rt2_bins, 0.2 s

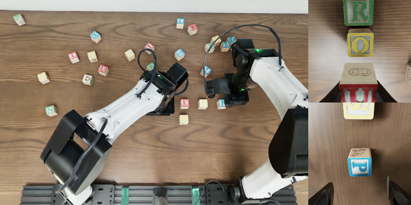R 325 -242 74, -6 -2 -100, 100 1 -6, 54. L 282 6 68, 6 -4 -100, -1 -100 4, 30. Camera 62 34 787, 32 -2 -95, 0 -100 2

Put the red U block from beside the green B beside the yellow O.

0 128 128 128 128 128 129 122 128 128 128 128 128 128 221
